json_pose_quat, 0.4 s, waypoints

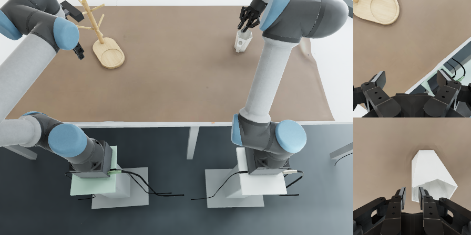R 645 -345 109, -30 45 -84, -86 -51 4, 23. L 328 398 315, 0 -2 -100, -68 -73 2, 85. Camera -298 10 1035, 42 0 -91, -2 -100 0
{"right": {"position": [0.645, -0.345, 0.109], "rotation": [0.125, -0.831, 0.478, 0.254], "gripper": 0.023}, "left": {"position": [0.328, 0.398, 0.315], "rotation": [0.010, 0.930, -0.368, 0.004], "gripper": 0.085}}

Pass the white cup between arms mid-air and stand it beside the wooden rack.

{"right": {"position": [0.641, -0.339, 0.097], "rotation": [0.124, -0.832, 0.478, 0.255], "gripper": 0.000}, "left": {"position": [0.328, 0.398, 0.314]}}
